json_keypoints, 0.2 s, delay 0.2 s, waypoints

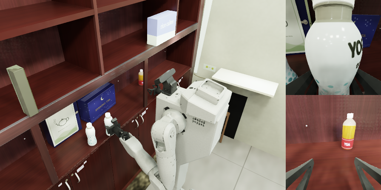R 633 -590 78, 99 -10 0, -10 -99 0, 89. L 564 112 112, 98 -17 -5, -17 -99 -1, 56. Base. Camera -429 1001 1292, 49 -67 -56, -81 -59 0
{"right": {"points": [513.7, -577.3, 77.9, 638.7, -535.5, 77.6, 627.5, -643.6, 77.8]}, "left": {"points": [445.8, 132.8, 117.5, 557.3, 74.6, 111.4, 570.5, 149.8, 111.9]}, "base": [0.0, 0.0, 0.000]}

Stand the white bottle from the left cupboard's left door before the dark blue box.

{"right": {"points": [563.9, -603.2, 80.4, 691.8, -570.5, 79.8, 672.1, -678.7, 80.6]}, "left": {"points": [469.8, 77.4, 116.8, 586.0, 43.1, 111.1, 591.0, 78.1, 110.9]}, "base": [0.0, 0.0, 0.001]}
